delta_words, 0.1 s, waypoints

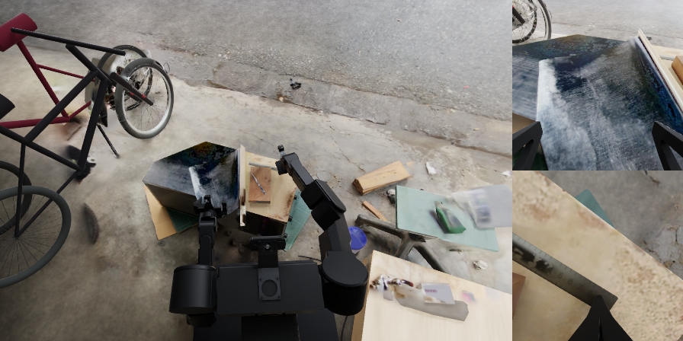R 140 1209 747, -7 96 28, 95 -2 31, 0. L -211 1146 547, -2 34 94, 100 0 2, 99. Camera 1225, 0 85 52, 100 1 0

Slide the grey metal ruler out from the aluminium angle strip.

R right 5 down 8 near 14 tipnear 4 cw 4 L close 1
